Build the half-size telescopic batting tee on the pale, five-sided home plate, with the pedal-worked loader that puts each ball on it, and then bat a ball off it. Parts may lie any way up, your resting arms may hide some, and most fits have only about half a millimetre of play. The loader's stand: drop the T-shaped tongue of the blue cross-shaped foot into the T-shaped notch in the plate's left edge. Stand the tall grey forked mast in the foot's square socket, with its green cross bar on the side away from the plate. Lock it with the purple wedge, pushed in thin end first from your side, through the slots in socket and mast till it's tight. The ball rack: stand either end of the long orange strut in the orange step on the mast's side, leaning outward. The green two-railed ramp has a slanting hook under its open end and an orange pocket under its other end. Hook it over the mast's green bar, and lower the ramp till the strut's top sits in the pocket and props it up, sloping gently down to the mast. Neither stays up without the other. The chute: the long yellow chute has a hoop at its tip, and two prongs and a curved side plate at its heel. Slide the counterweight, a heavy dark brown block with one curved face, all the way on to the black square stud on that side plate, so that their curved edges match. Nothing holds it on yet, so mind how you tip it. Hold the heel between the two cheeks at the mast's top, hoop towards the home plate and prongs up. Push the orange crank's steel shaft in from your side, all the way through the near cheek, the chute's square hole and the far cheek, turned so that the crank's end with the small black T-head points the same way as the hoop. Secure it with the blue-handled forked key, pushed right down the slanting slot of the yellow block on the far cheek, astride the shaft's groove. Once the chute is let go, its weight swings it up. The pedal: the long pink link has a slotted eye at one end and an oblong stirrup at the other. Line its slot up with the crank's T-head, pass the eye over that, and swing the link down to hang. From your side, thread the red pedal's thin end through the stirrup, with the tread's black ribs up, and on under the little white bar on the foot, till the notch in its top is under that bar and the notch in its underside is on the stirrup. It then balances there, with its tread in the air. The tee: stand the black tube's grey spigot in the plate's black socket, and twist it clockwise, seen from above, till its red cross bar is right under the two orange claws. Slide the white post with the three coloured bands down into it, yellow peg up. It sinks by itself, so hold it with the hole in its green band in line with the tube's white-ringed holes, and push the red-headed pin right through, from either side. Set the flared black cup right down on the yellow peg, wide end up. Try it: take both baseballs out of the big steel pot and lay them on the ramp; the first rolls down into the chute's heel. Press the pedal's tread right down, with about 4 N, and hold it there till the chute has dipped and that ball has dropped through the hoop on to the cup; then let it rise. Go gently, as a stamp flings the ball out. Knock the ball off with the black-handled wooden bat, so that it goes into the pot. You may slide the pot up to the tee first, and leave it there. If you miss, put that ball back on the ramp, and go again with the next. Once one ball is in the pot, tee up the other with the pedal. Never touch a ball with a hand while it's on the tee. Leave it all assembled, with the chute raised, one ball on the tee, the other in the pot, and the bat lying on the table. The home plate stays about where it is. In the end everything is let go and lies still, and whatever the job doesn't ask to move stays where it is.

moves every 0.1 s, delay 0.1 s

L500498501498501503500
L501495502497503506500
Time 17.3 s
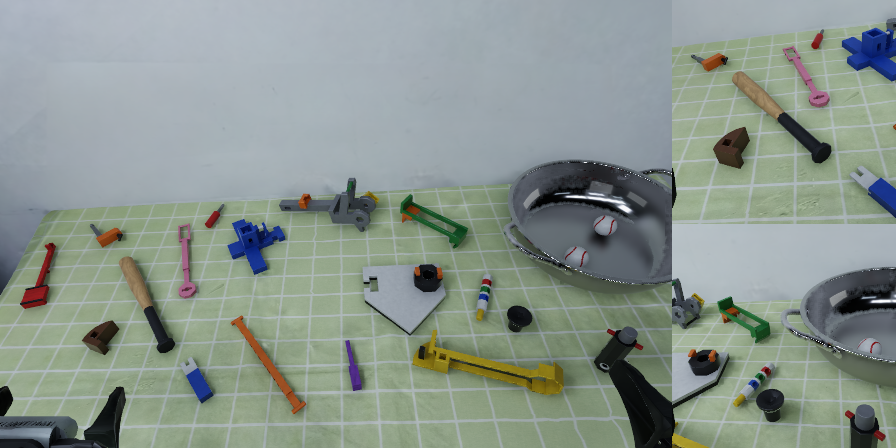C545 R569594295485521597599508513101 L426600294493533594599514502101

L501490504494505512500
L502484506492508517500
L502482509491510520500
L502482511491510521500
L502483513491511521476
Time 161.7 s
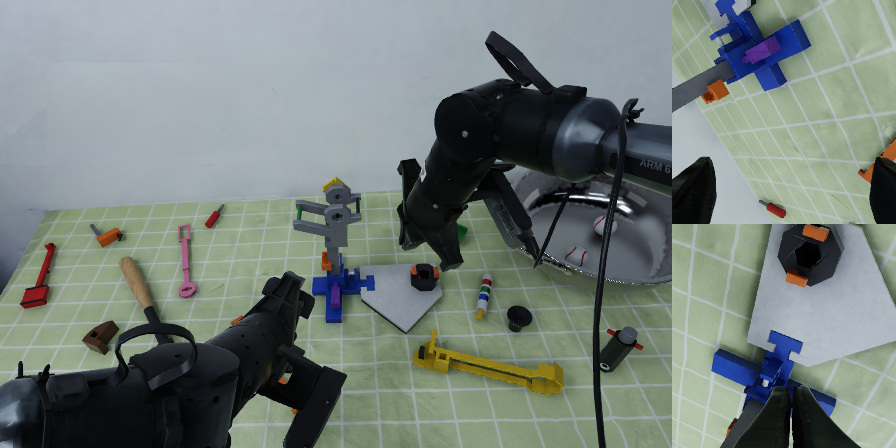C545 R517604343480594527527532409000 L477608317510571569453565440066

R494467494509491501500 L479499493498487494500
R493460492511489501500 L476499493497485492500
R494471495509491501500 L481500495497488494500
R495471494509491501540 L480501494497488494500
R494468492510490500540 L478500493497487494500
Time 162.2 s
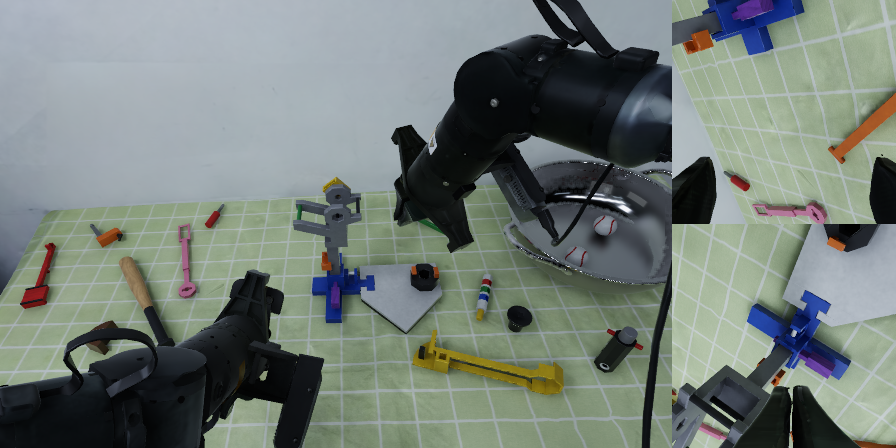C545 R515590341474590535536543417006 L471607316506572569469567433066

R493462490512489501529 L475500492497485493500
R493460488513488501509 L474500491497483492500
R494459487514487500500 L473501490497482491500
R494463488513488500500 L475501490497484492500
R494464487513487499500 L474502489497483491500
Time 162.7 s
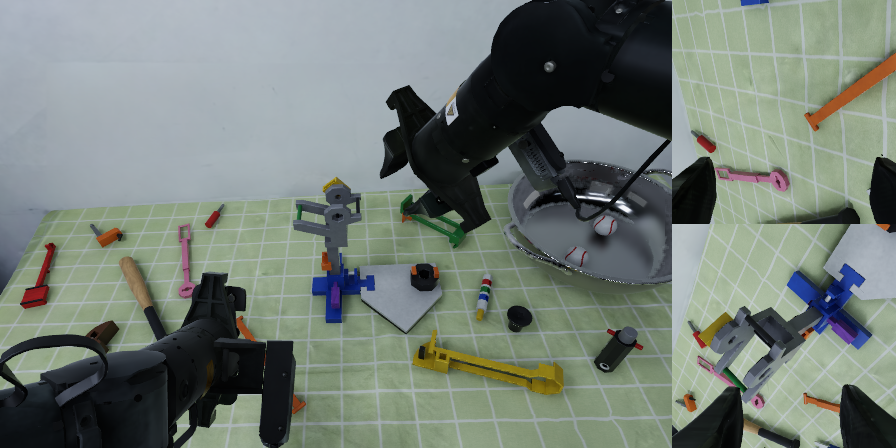C545 R512574336466583545546556431040 L463606314501573568490568427066

R494463485514486499500 L474502488497482491500
R494468488513488499500 L477502490497484492500
R493467485514486498500 L476503488496483491500
R492466483515484497500 L474503486496481489500
R490466482517481496500 L472504483495478488500
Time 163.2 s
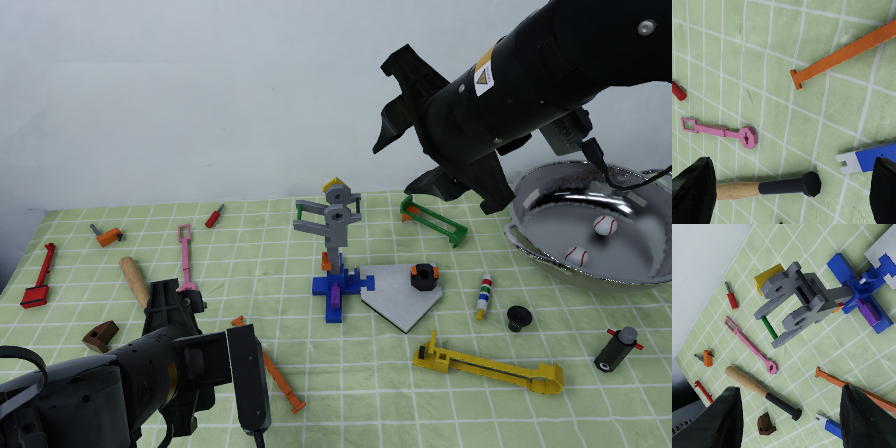C545 R510561329459575551557565450040 L454605311496575566514565426066

R489469482517481495500 L472504482495477487500
R486477483516481493500 L474504481495477486500
R483483485516480491500 L476504481495478486500
R480492488514480490500 L480504480495479485500
R478499491513480489500 L482504480496479485500
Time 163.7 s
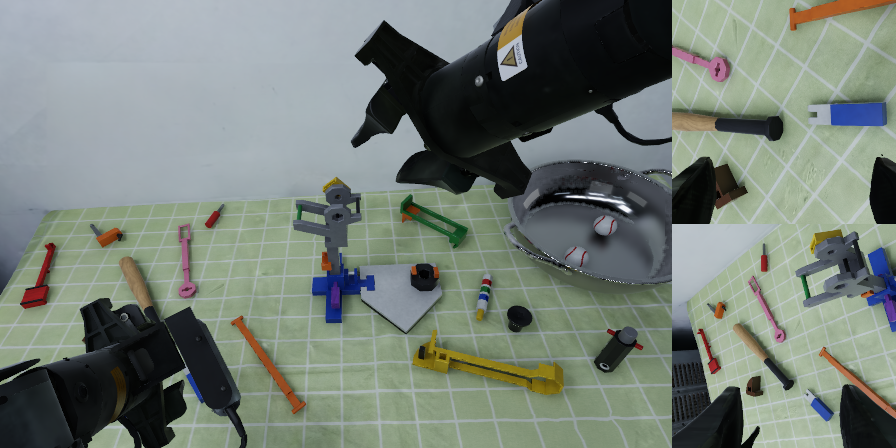C545 R505552321451570552573566481040 L444605305491580560548556432066

R474509493511480488500 L486503481496480483500
R471518496510481486500 L489502482497481482500
R469528498508481484500 L494500484498483482500
R469534499506482484500 L498499486499485482500
R476526501505487489500 L500500490499489487500
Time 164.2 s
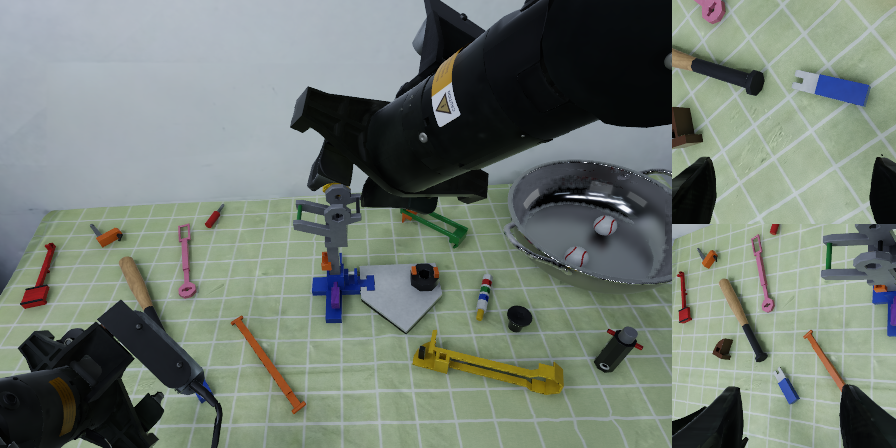C545 R496558316450573547585552509040 L439604299494583556575541448066

R478528501504488490500 L502497493500491487500
R477531501503488489500 L504494495501491485500
R478533500502488488500 L505493496502492486500
R478538499502488488500 L508488500505494486500
R479539499501488488500 L509484504507495485500
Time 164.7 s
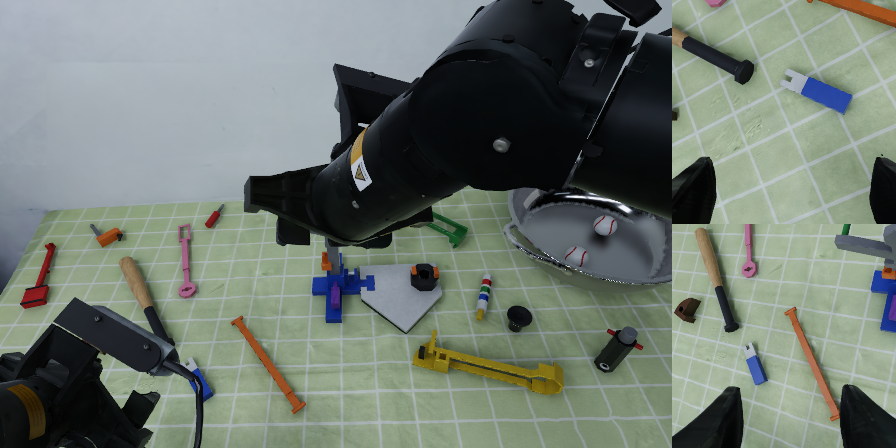C545 R488570315455579541589538524040 L439602297501582557588526460066

R479539499501488488500 L509481506508495485500
R480542498501488488500 L510477509510496486500
R481543497501488488500 L511473511512497487500
R482544497500488488500 L510470513513497487500
R487532498500491491500 L508477510510498490500
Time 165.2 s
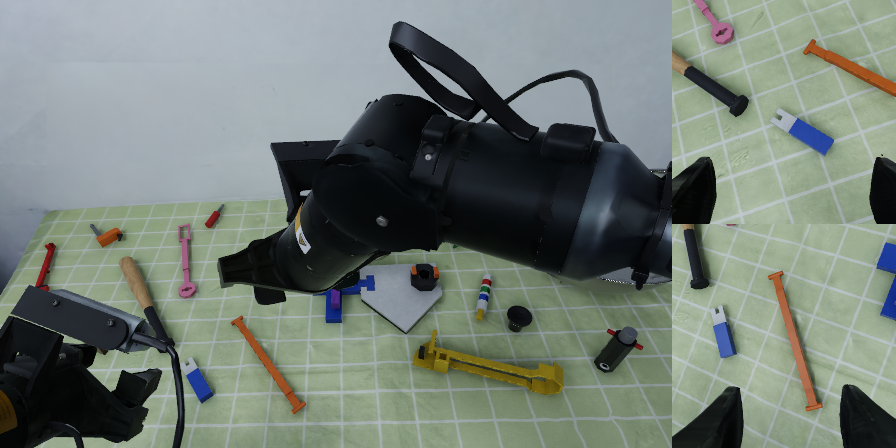C545 R481586313463587534590523538040 L441595299510575566594514470066

R489532498500492492500 L507475510511499491500
R489535497500491491500 L506471512513499492500
R487542495500490489500 L506466514515499491500
R489534497500492492500 L505472511512499493500
R491533496499492492500 L504471510513500494500
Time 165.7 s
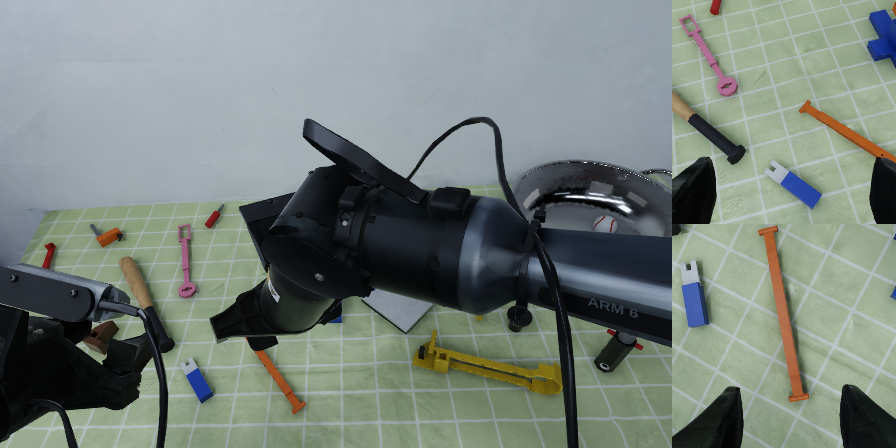C545 R478600311472592528587512547040 L443586303515563576596507474066

R492531497499492493500 L503471510513499495500
R492532496499492493500 L502470510513499495500
R493530496499493493500 L502472509512499495500
R494525497500494495500 L502475508511500496500
R495516499501495497500 L502482505508500497500
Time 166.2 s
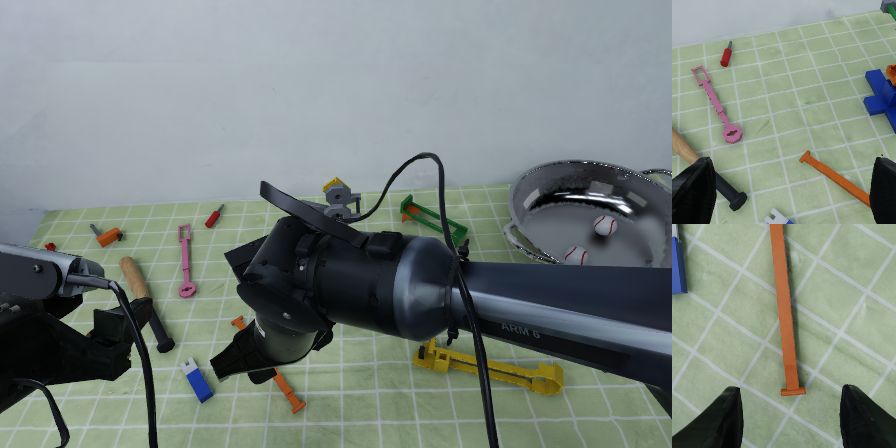C545 R477611308479595524584505554040 L443578307517552584597505477066

R496514499501496498500 L502484504507500498500
R497515499500496497500 L501484503507500498500
R497516498500497497500 L501484504507500497500
R498517498499497496500 L501484504507500498500
R498516498499497497500 L501484503506500498500
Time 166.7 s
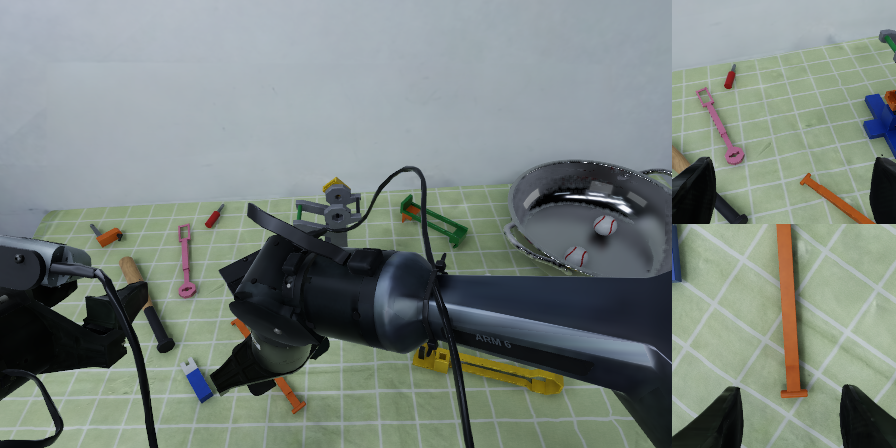C545 R476615308481596523582502557040 L443574308517547587597504478066

R498515499500497497500 L501484503506500498500
R498513499500497497500 L501485503506500498500
R498510499500497498500 L501488502505500498500
R498508500 L501489501504500499500
R498506500 L501491501504500499500
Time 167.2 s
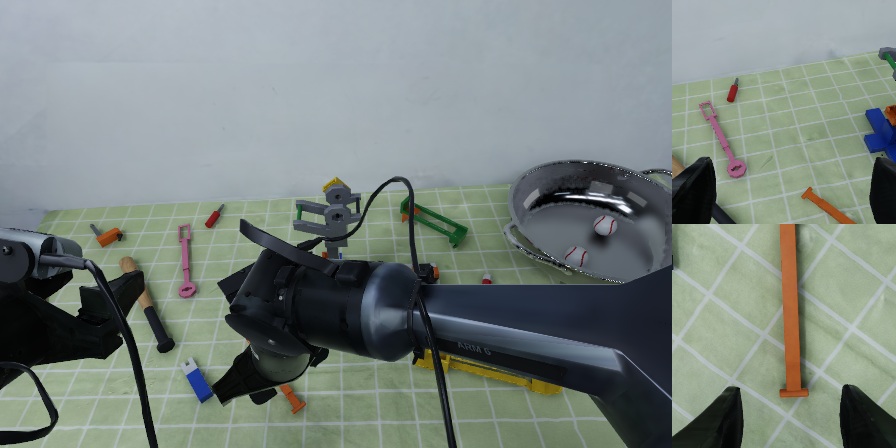C545 R476618307484596522581500559040 L443572309517544588598504479066

R498506500 L502492501504501499500
R498506500 L501492501503500499500
R498506500 L501493501503501499500
R498505500 L502494500
R498502501 L501496500
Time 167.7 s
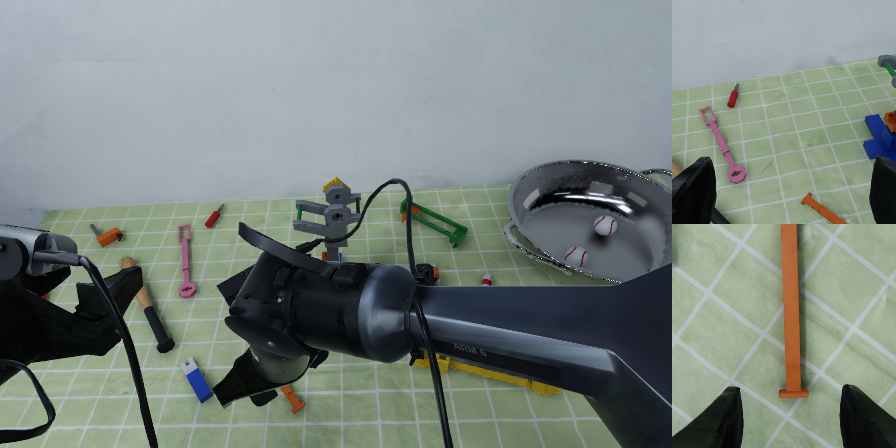C545 R476619307484596521580500560040 L443570309518542589598504479066

L501498500
hold
hold
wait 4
R500508502500501500492
R499516503500501500492
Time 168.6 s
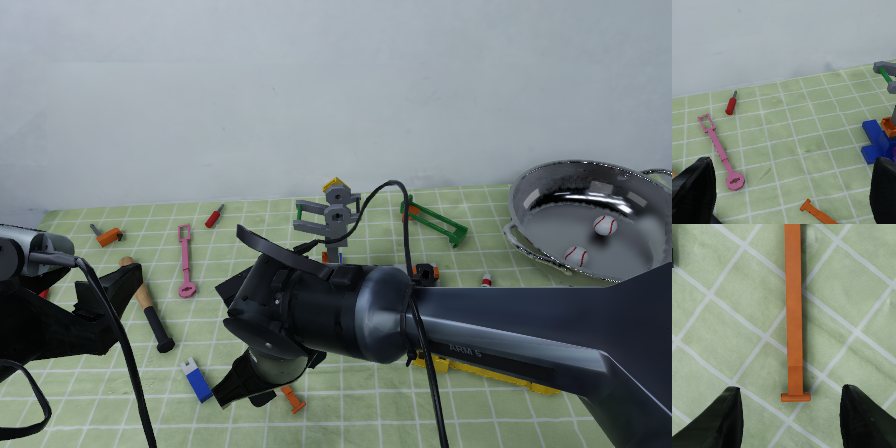C545 R475620307484596522580500560038 L443569309519540590597504478066

R498526505
R500530505
R501529504
R502523504499502498500
R502518504
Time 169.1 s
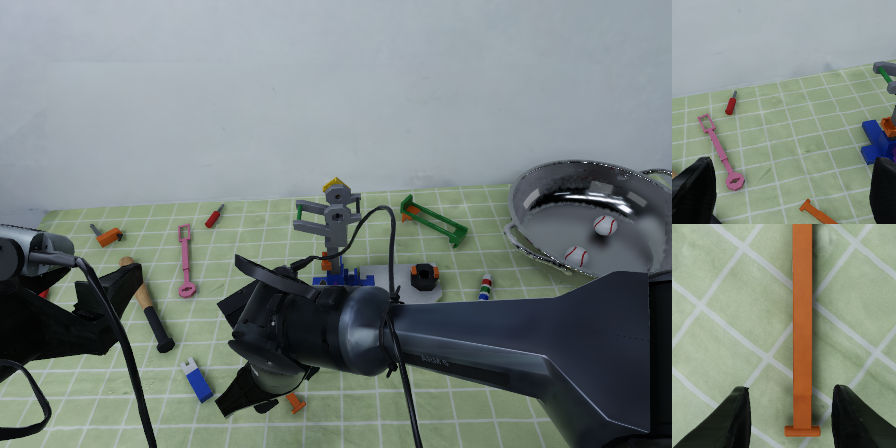C545 R473629308484596522579499562033 L443569309519540590597504478066

R502515504
R500511505
R500510505
R500509504
R500507504
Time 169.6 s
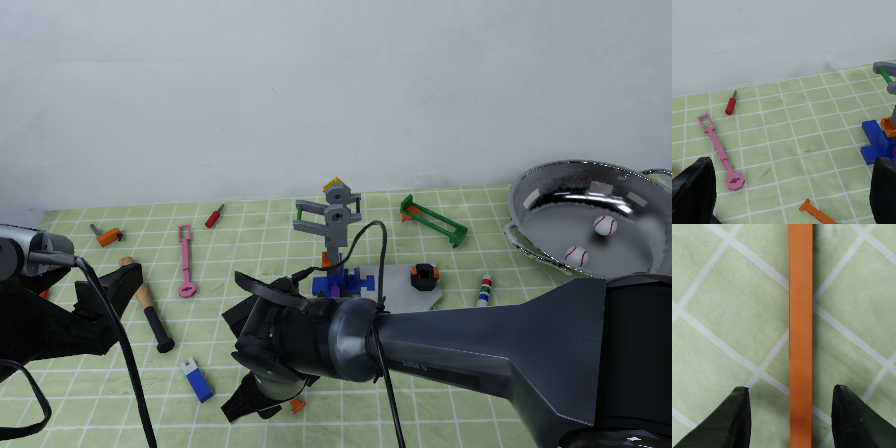C545 R473635309485597521579498562033 L443569309519540590597504478066

R500506504
R500507504
R501505503
R501502503
R502501502
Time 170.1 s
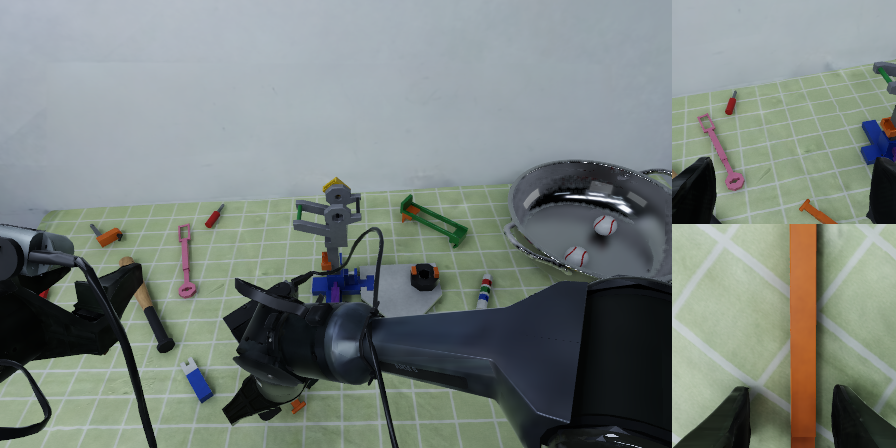C545 R473638310485597521579498562033 L443569309519540590597504478066

R502500502
R502500502
R502501502
R502501502
R501501501
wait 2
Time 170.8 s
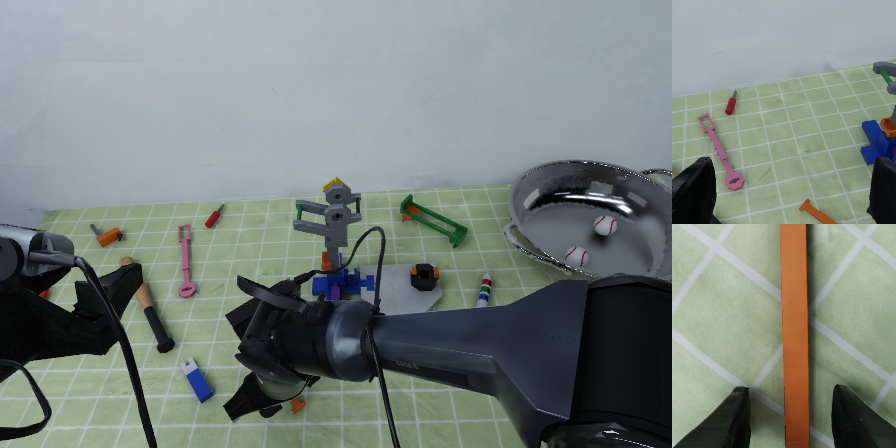C545 R473638310485596522580499560033 L443569309519540590597504478066

hold
hold
R500500500500500500468
R500500500500500500468
R500500500500500500483
R500500499500500500492
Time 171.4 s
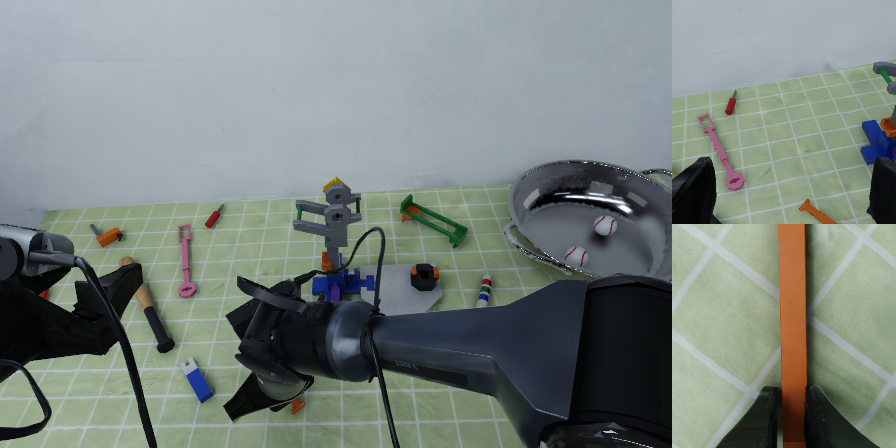C545 R473638310485597522580499560010 L443569309519540590597504478066

R500500500500500500492
R500500500500500500492
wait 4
R500494500
R501488500
R502476500500501500492
R502465500499503501492
R504460501497508503492
R507461501494513506492
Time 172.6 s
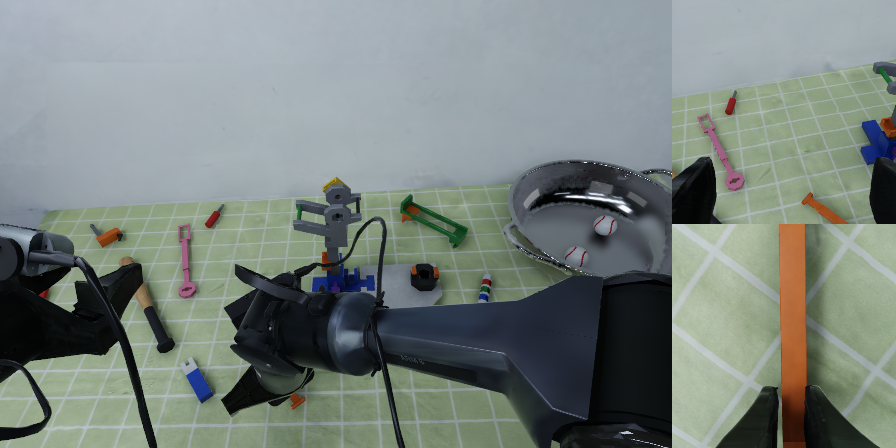C545 R474634311486597522581498559010 L443569309519540590597504478066

R511467500491518507492
R512471499490521508492
R511472499489522508492
R511473498489522509492
R511474497488522509492
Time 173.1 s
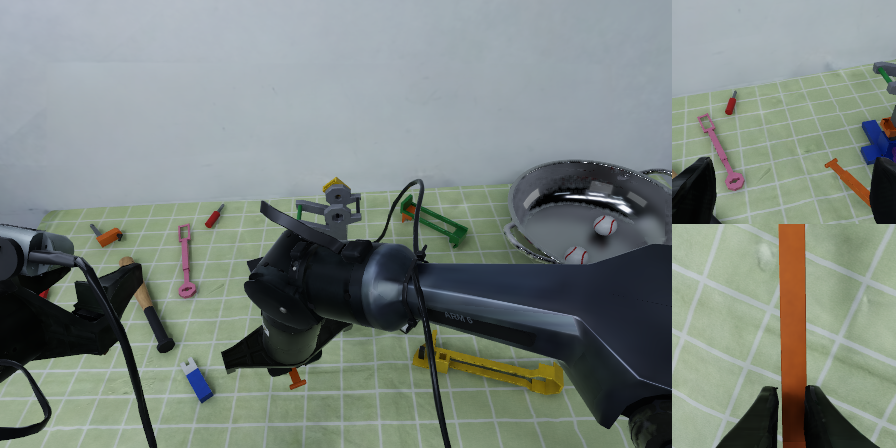C545 R477622312482597516592511537010 L443569309519540590597504478066

R510474496488522509492
R510476495487522508492
R510477494487521508492
R510477494486521508492
R509477495486521509492
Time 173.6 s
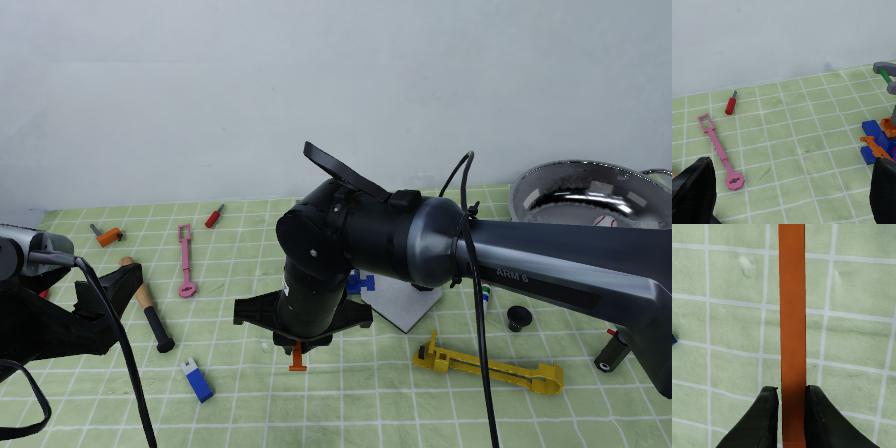C545 R480614313475596510597524508010 L443569309519540590597504478066

R508477495486521509492
R507478495486521509492
R506479494486520509492
R506479494486520508492
R505479495485520509492
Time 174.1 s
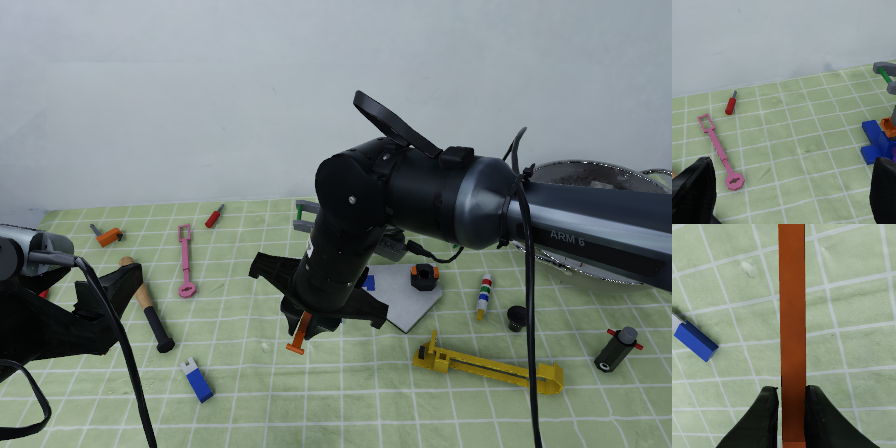C545 R483605314465594503589534471010 L443569309519540590597504478066

R505479496485520509492
R504479497485519509492
R504480497485519509492
R503480497485519509492
R502480498485519509492
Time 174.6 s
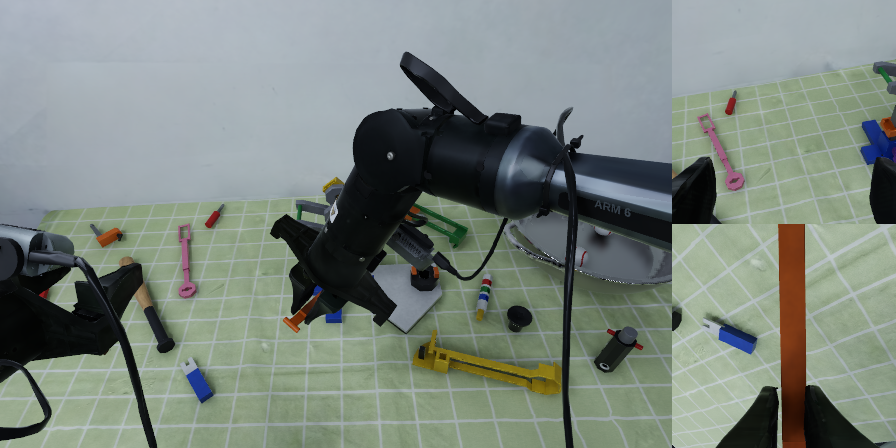C545 R485599315455589498573536441010 L443569309519540590597504478066

R502480499484519510492
R502481499484518510492
R501481501484518510492
R501482501484518510492
R500482502484518510492
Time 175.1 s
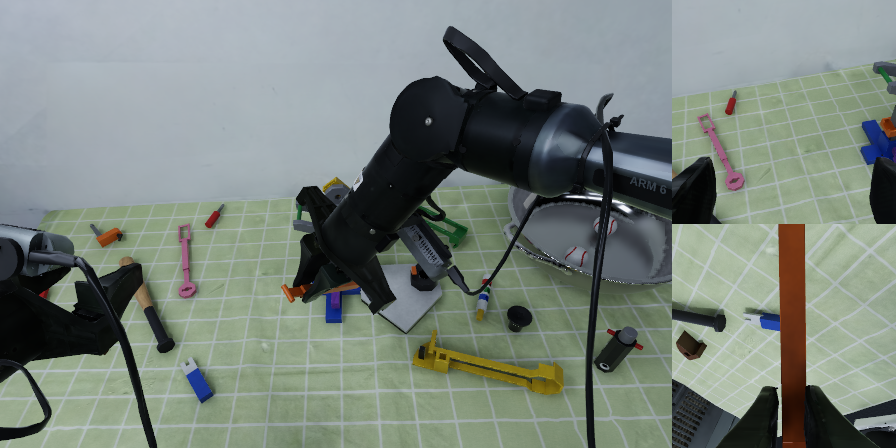C545 R485594318443582496549530418010 L443569309519540590597504478066

R500482504484518510492
R500482506484518510492
R500482507484518510492
R500483509484518510492
R500484509485518510492
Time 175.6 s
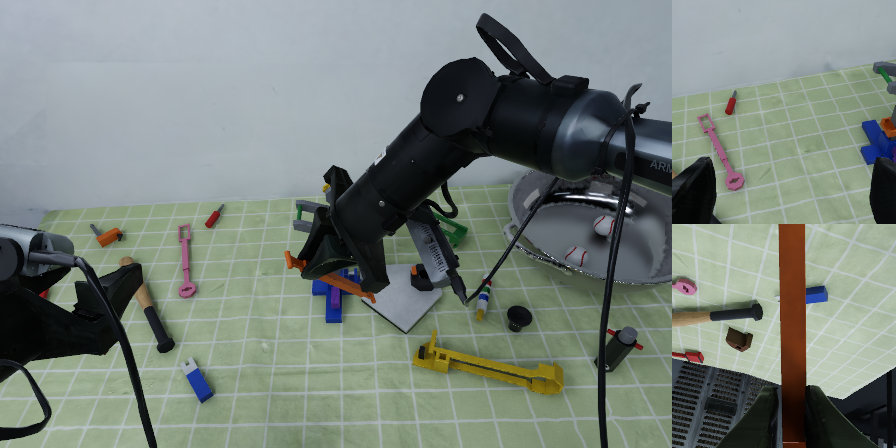C545 R486590322435576496525517405010 L443569309519540590597504478066

R499487506489513508492
R499489506491511507492
R499490505492509507492
R499491506492509507492
R499491506492509506492
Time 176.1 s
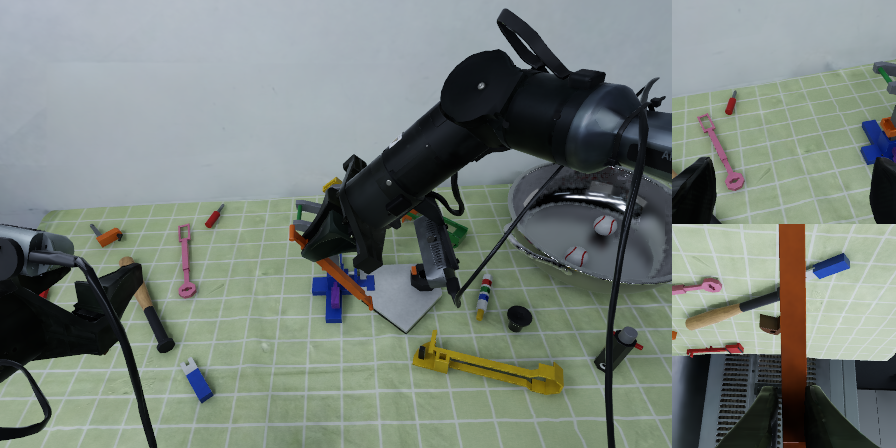C545 R487586326428569499504503400010 L443569309519540590597504478066

R499492506492509506492
R499493506492509506492
R499494504494506505492
R499496501496504504492
R498497499497502502492
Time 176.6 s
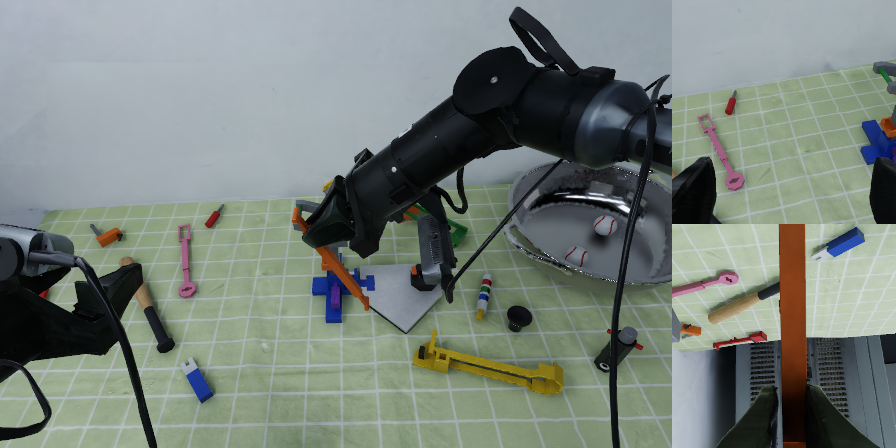C545 R487585329424565502494496400010 L443569309519540590597504478066

R498497498497501502492
R498497498498500502492
R498497498
R498497498
R499498498
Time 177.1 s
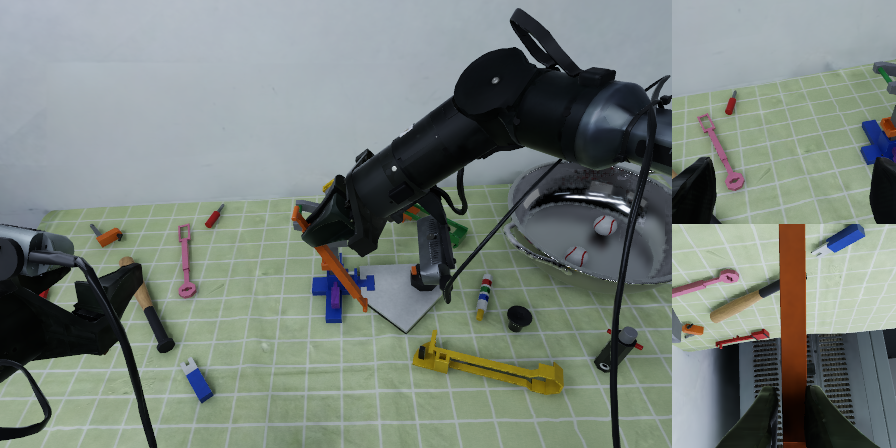C545 R487584329424564502492494400010 L443569309519540590597504478066

hold
hold
hold
hold
L501500502500501504500
L502500503501503507500
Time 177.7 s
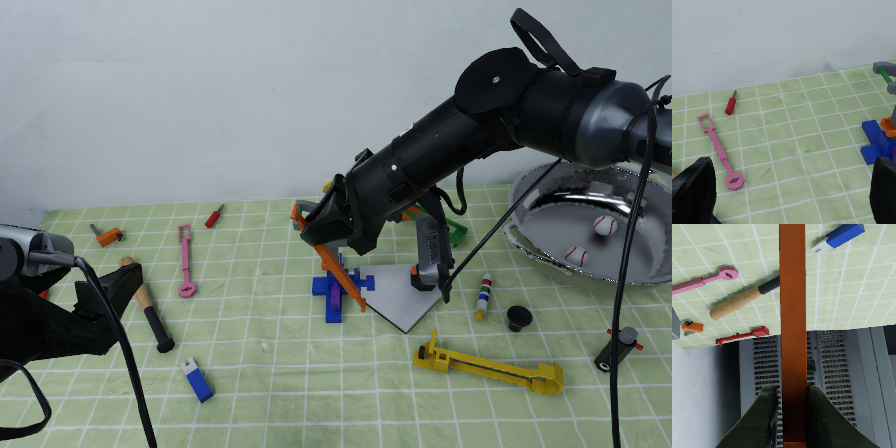C545 R487584329423564502492494401010 L443569309519540590597504478066

L505501506502507513500
L508502509503510518500
L511503510504512522500
L512503510505513523500
L512504509504514523468
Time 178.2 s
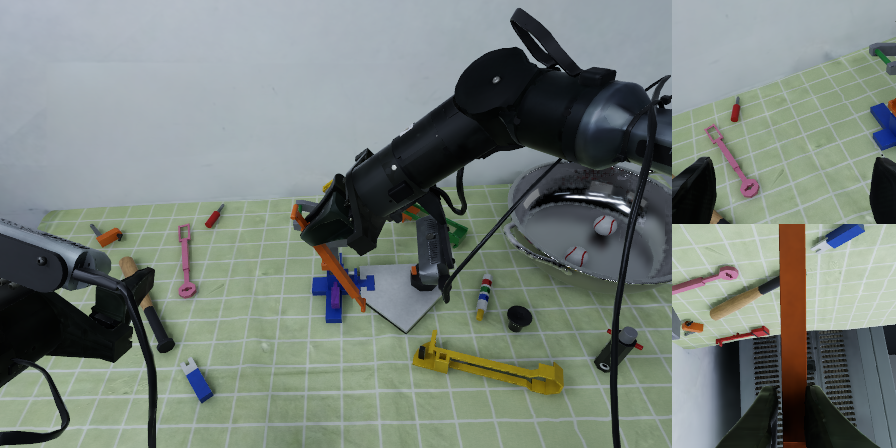C545 R487584329423564502492494401010 L445571311520542589594519470066

L513505508504514522468
L514507507504515523481
L515507506504515522500
L514509505504515522500
L514510505504515522500
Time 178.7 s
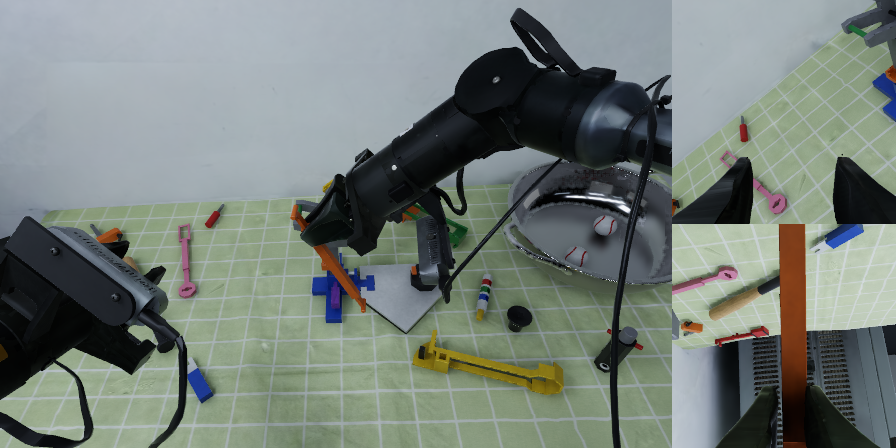C545 R487584329423564502492493401010 L449573313524544587577546456034

L514511504504515522500
L515513503504516522500
L515513501504516522500
L516514501503516522500
L516514500503516522500
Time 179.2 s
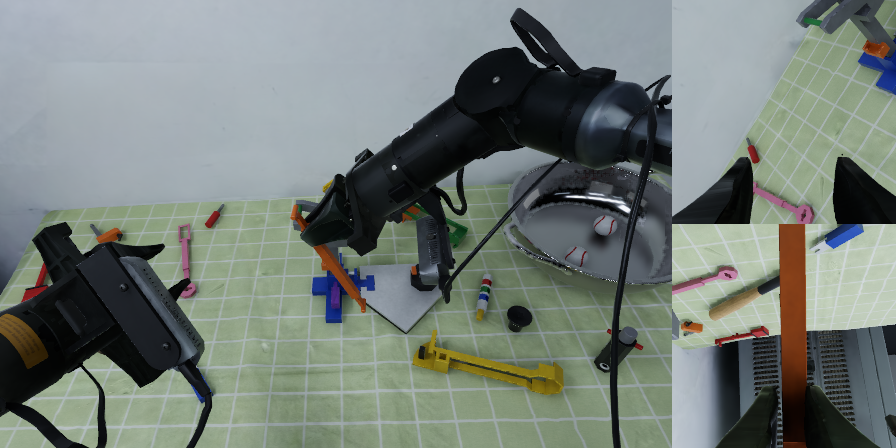C545 R487584329423564502492493401010 L455578314528547583548568445034

L515514500504516522500
L515513500504517522500
L515514500504517521500
L516513500504517521500
L517513500504517521500
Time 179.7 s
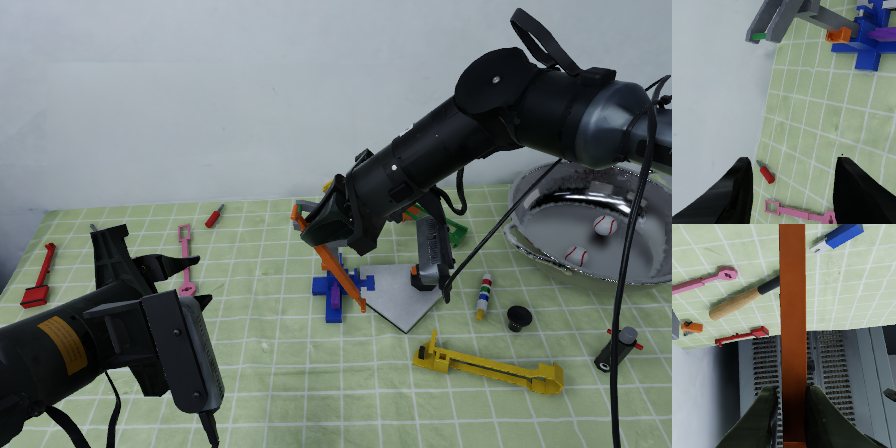C545 R487584329423564502492493401010 L460583314532552579515580441034

L517513500504517521500
L516511500505518521500
L517509501505518520500
L518508501505518520500
L519507502505518519500
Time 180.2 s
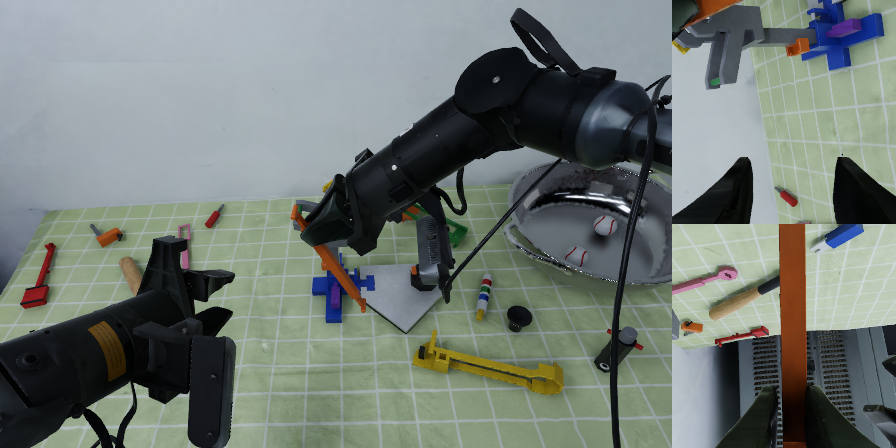C545 R487584329423564502492493401010 L466588314534558574480581445034

L519507503506518519500
L519507503506518520500
L519506504506518519500
L520505505506518519500
L520506505506518520500
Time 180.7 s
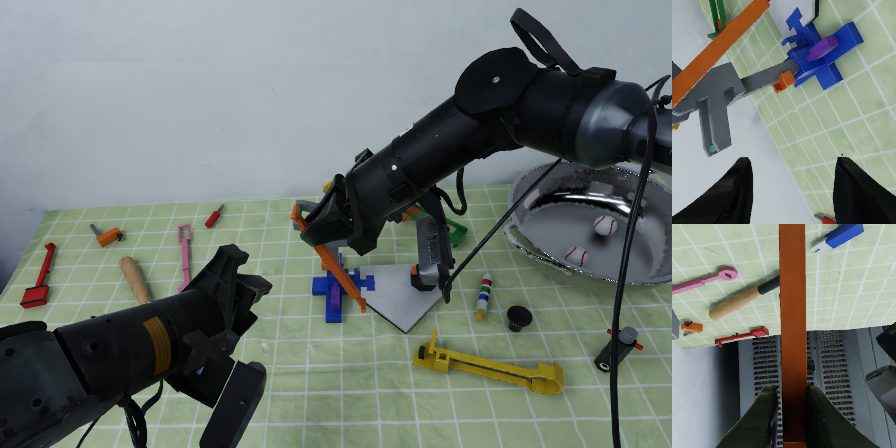C545 R487584329423564502492494401010 L473592315536563569449575458034

L521507505507518520500
L521507506507517520500
L522507507507517520500
L522506508507517520500
L516504506505512515500
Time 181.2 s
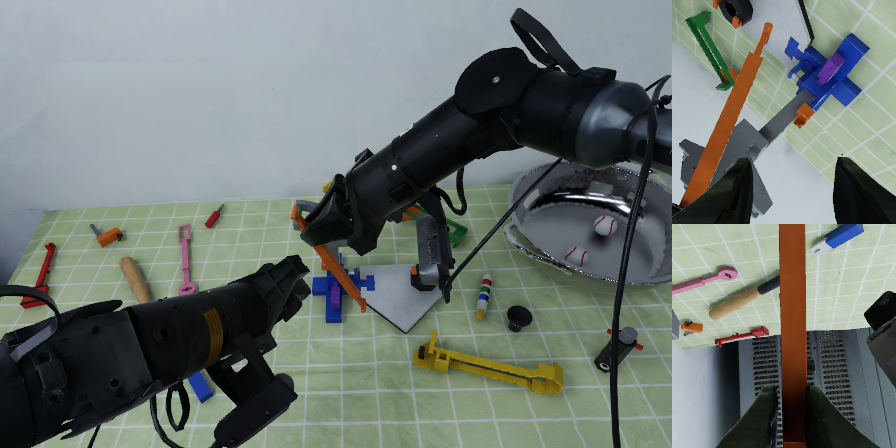C545 R487584329423564502492494401010 L482595317537566565425562479034

L514504506504510513500
L512504505504509511500
L512504505504509511500
L511503505504508510500
L509502504503506508500
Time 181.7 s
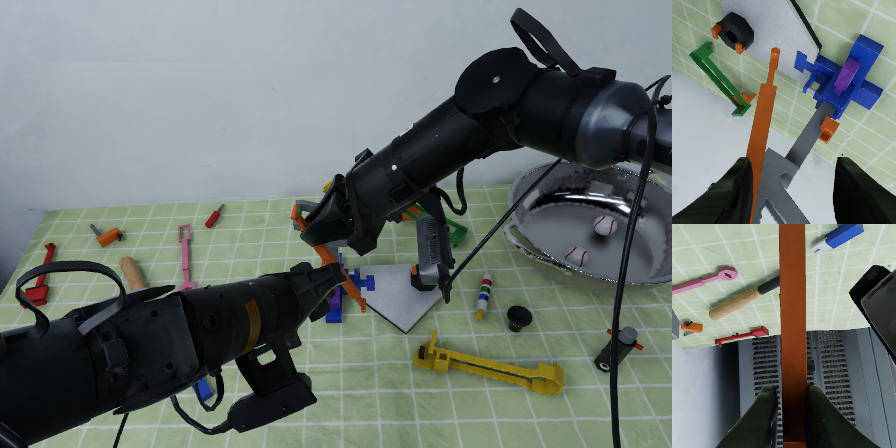C545 R487584329423564502492493401010 L488597319536568564415552493034

L508502504503505508500
L508502504503505508500
L508502504503506508500
L507502503503505507500
L504501502502504505500
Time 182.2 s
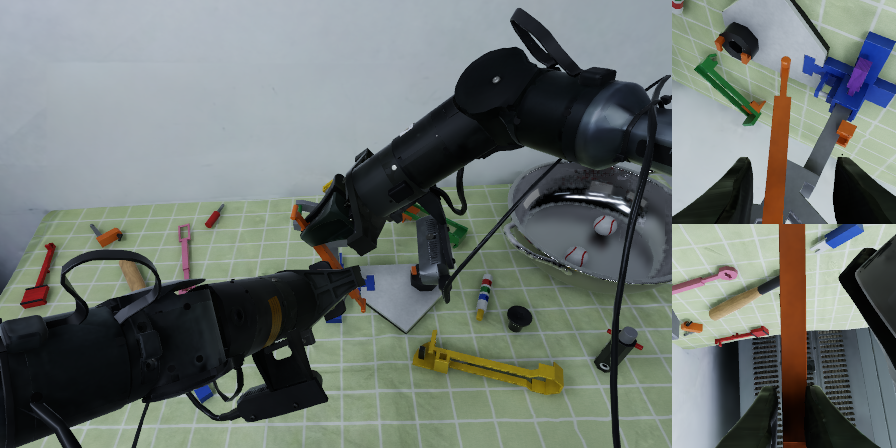C545 R487584329423564502492494401010 L491597320535569563411546500034

L502501502501502504500
L501500502501501503500
hold
hold
hold
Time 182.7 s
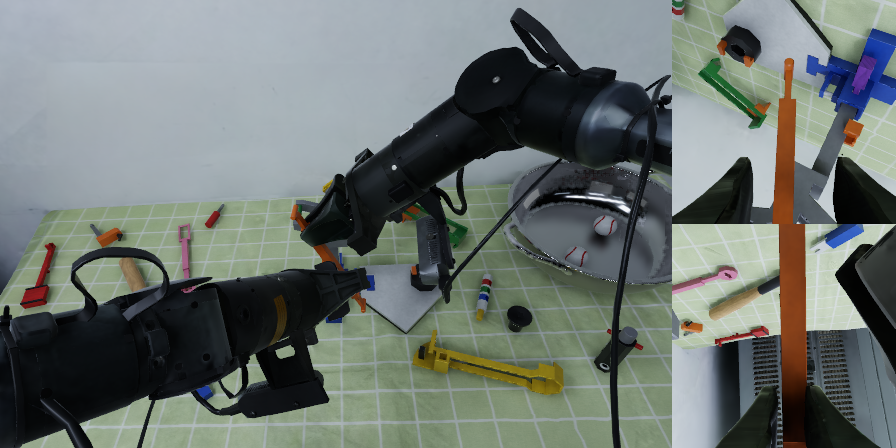C545 R487584329423564502492494401010 L492597320535569563410544502034

hold
hold
hold
hold
hold
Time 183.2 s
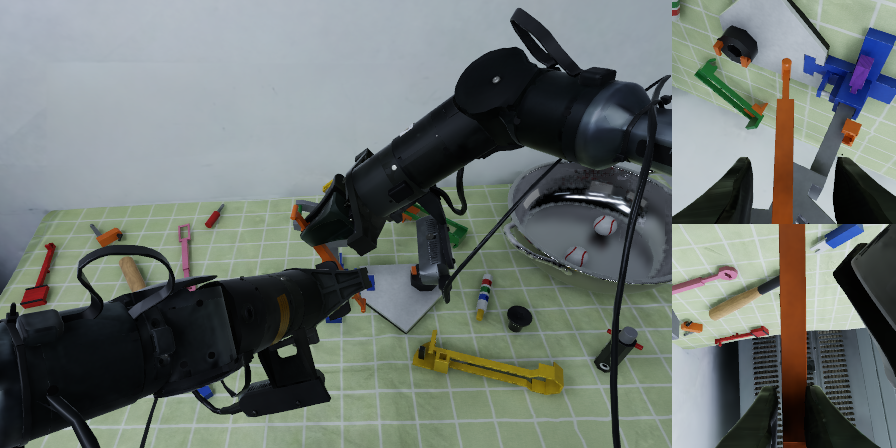C545 R487584329423564502492494401010 L492598321534569563410543502034

L503504503500501501488
L506507506499501501488
L509511509499500500494
L509511511
L509510511499500499500
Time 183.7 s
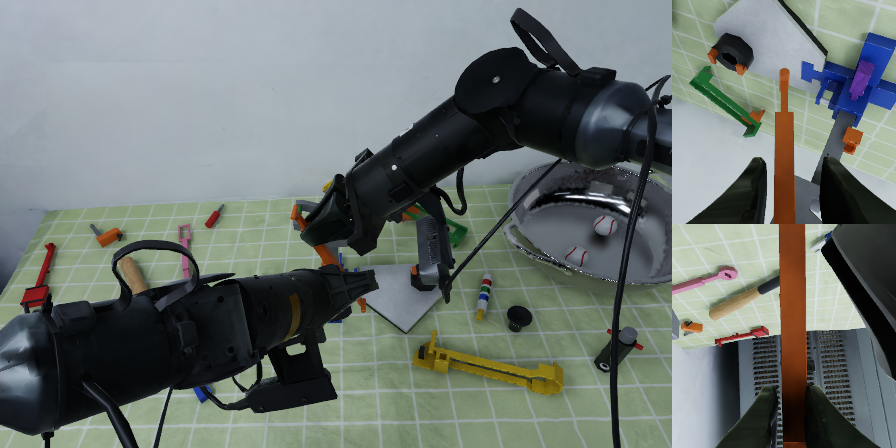C545 R487584329423564502492494401010 L494601322533571562408540503023

L508506508
L506504507
L504504507
L503504508
L503504508500499497500
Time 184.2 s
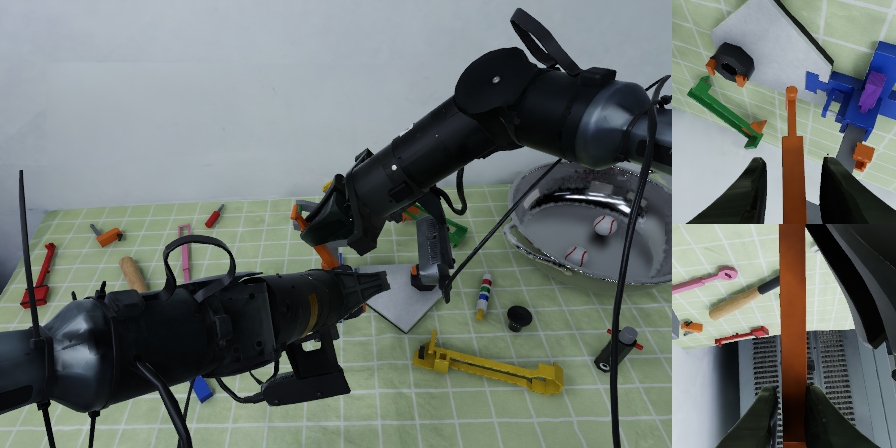C545 R487584329423564502492494401010 L496604325533572561408539503023

L503503506500499497500
L503502506500499497500
L503502506
L502501505
L501500503
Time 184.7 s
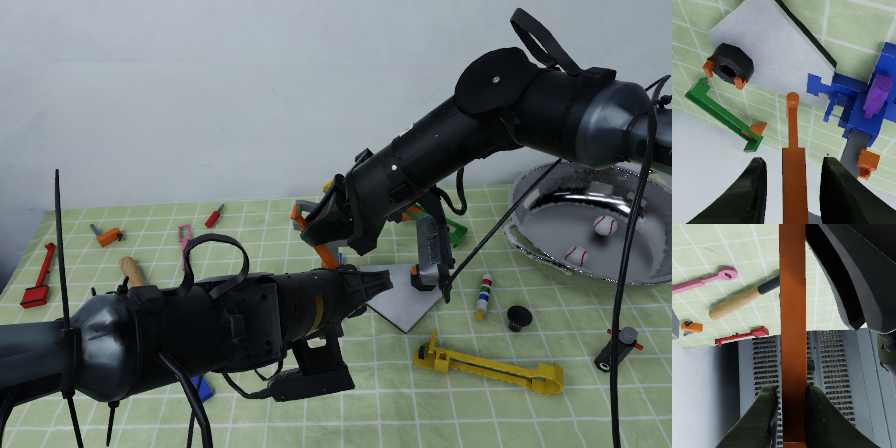C545 R487584329423564502492494401010 L497606327533572562408539503023

L500499502
L500498502
L500499502
L500499502
hold
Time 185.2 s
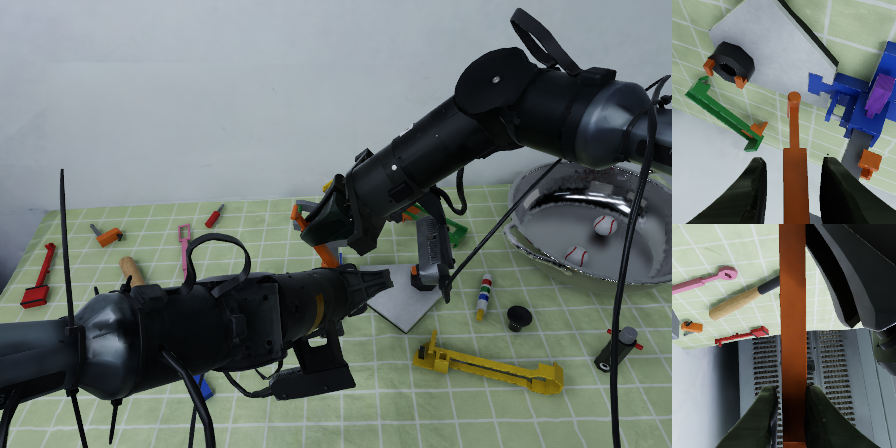C545 R487584329423564502492494401010 L497606327533571562408540503023

hold
hold
hold
L500500500500500500477
L500500500500500500477
